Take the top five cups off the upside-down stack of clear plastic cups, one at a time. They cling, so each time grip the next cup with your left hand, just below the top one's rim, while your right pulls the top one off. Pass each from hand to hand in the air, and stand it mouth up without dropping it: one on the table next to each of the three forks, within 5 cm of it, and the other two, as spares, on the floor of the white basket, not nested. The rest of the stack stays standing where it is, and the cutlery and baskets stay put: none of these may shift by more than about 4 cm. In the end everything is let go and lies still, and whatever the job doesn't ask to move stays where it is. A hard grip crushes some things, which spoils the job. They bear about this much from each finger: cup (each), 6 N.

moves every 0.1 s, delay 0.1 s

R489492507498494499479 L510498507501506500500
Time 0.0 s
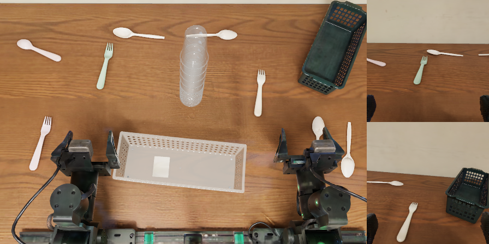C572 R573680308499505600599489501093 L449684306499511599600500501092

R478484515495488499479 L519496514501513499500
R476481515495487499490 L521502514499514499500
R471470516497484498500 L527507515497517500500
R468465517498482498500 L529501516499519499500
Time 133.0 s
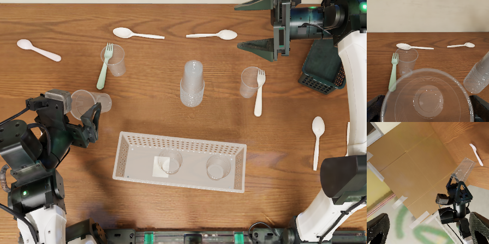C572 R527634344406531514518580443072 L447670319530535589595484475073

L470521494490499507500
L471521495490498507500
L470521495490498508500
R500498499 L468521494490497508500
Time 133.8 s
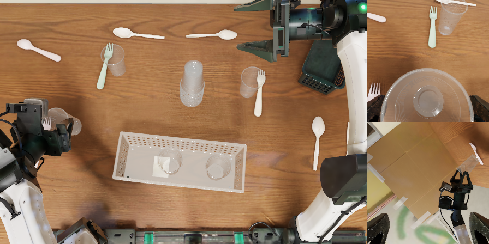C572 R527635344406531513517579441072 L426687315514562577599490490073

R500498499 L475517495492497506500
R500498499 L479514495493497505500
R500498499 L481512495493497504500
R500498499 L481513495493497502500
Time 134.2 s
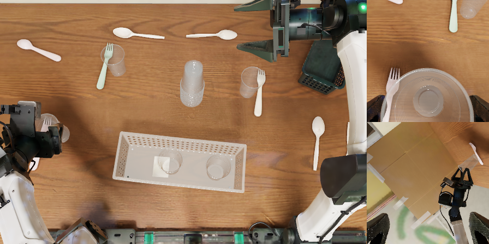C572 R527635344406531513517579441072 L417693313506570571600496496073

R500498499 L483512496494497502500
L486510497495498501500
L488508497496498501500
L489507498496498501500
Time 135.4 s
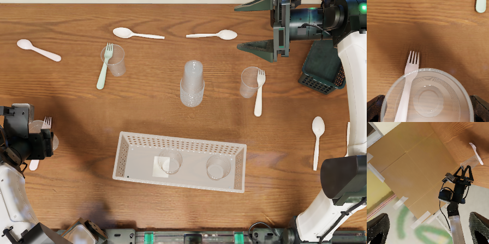C572 R527635344406531514517579441072 L411699311499577564600500501073

L497501500
L498501500
hold
hold
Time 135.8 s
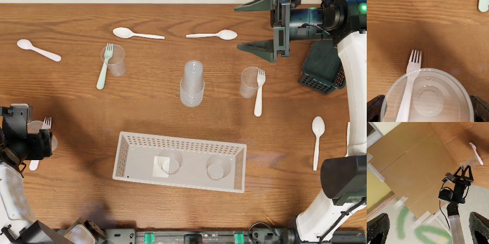C572 R527635344406531514517579441072 L410699311499577563600500502073

hold
hold
hold
L503507499498500500500
L503513498496500502500
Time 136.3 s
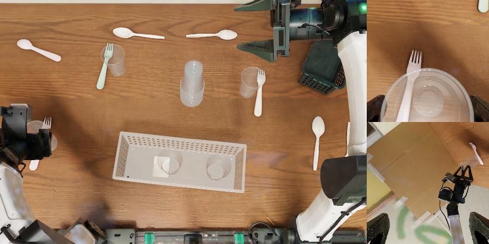C572 R527635344406531514517579441072 L409699311499577563600500501073

L503513497496500502500
L505517496496500501500
L507520496497500500500
L510524496497501498500
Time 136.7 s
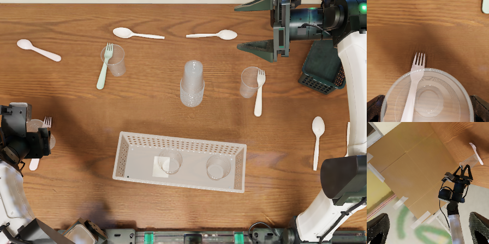C572 R527635344406531514517579441072 L408700312497577564600502501073

L511523494496500497500
L509522494496500497500
L508520495497500498500
L507522496497500498500
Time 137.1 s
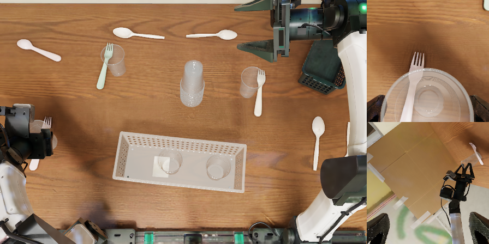C572 R527635344406531514517579441072 L409703313497577564600503501073

L507522495497500498500
L508519494496500498500
L509516493496500497500
L509513494497500498500
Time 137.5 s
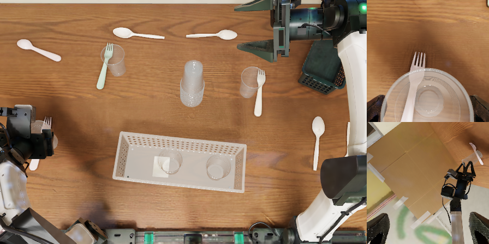C572 R527635344406531514517579441072 L408705313497576565600503501073

L509513494497500498500
L509513494497500498500
L509513493496500498500
L507510495497499498500
L503506497
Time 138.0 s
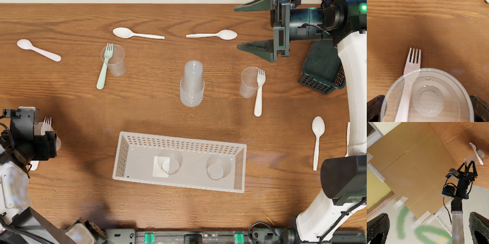C572 R527635344406531514517579441072 L410707312499577563600502500073

L501503497
hold
hold
hold
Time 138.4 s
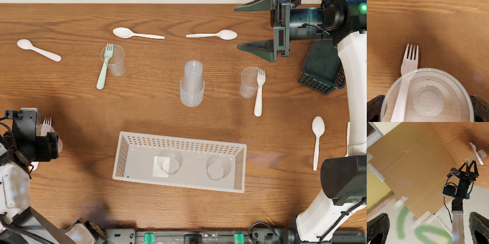C572 R527635344406531514517579441072 L410708312499578562600501501073

hold
hold
L500499500500501500519
L500499501500501501519
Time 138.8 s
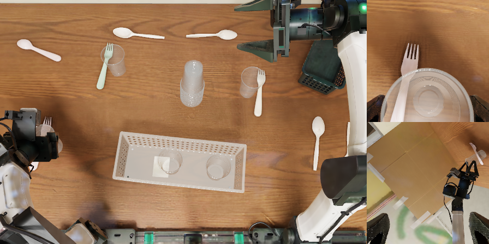C572 R527635344406531514517579441072 L410708312499578562600501501077

L499494502501501501510
L498489503
L497480503
L494470505504501503500
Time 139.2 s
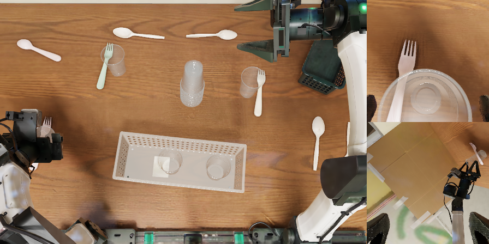C572 R527635344406531514517579441072 L411709310500580560600498501091

L491454508507501505500
L491446507507501505500
L493443501505501504500
L495442495504501503500
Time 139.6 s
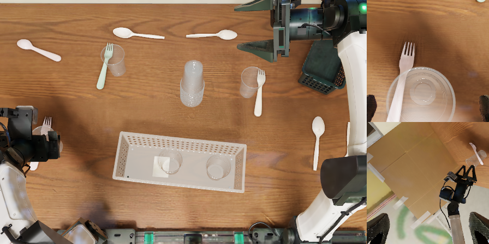C572 R527635344406531514517579441072 L412700309501581559600498502091

L494457498505502504500
L493470504506502505500
L495483506505502504500
L496486505504502503500
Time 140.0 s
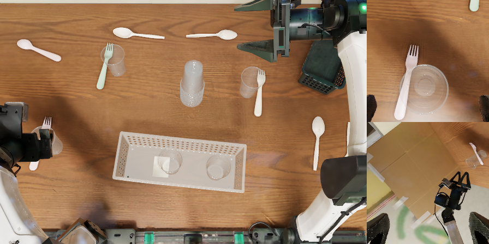C572 R527635344406531514517579441072 L412691307500580560600499502091

L495486505504502503500
L495486505504502503500
L496488504503501502500
L498492503
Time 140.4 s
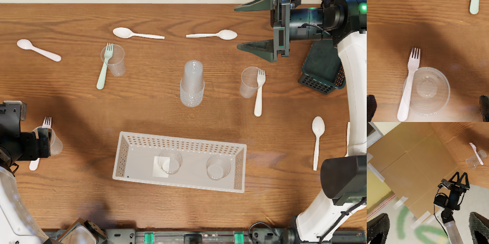C572 R527635344406531514517579441072 L411689308499579561600500501091

L499496501
hold
hold
hold
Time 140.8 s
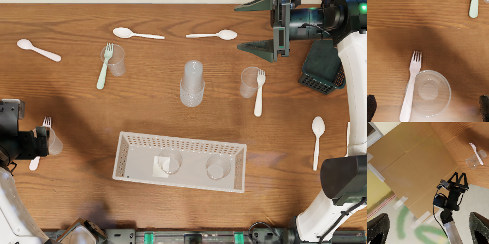C572 R527635344406531514517579441072 L411688308499579562600501501091

hold
hold
hold
hold
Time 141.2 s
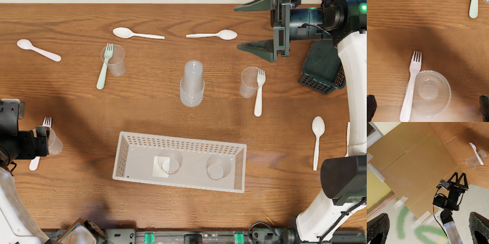C572 R527635344406531514517579441072 L411687308499578562600501501091

hold
hold
hold
hold
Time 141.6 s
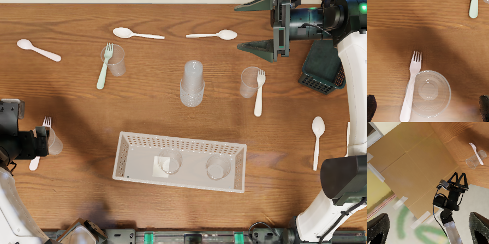C572 R527635344406531514517579441072 L411687308499578562600501501091

hold
hold
hold
hold
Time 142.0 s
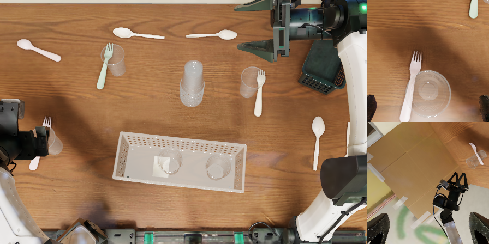C572 R527635344406531514517579441072 L411687308499578562600501501091

done
